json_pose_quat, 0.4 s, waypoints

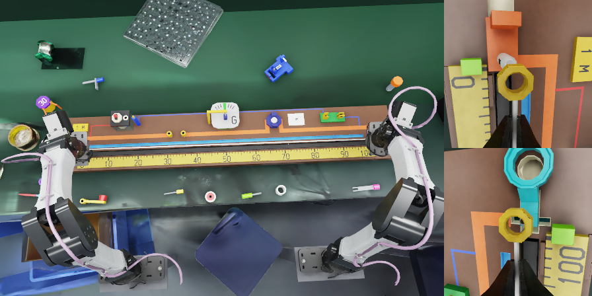R 371 -487 75, 27 -19 -95, -96 1 -27, 3. L 377 465 93, 25 22 -94, 97 -1 26, 3. Camera 81 24 1084, 27 -1 -96, -5 -100 0
{"right": {"position": [0.371, -0.487, 0.075], "rotation": [0.030, -0.684, 0.711, -0.163], "gripper": 0.003}, "left": {"position": [0.377, 0.465, 0.093], "rotation": [0.012, 0.690, 0.704, 0.170], "gripper": 0.003}}

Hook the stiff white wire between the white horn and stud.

{"right": {"position": [0.370, -0.485, 0.063], "rotation": [0.030, -0.684, 0.712, -0.158], "gripper": 0.000}, "left": {"position": [0.375, 0.467, 0.092], "rotation": [0.010, 0.689, 0.704, 0.174], "gripper": 0.000}}
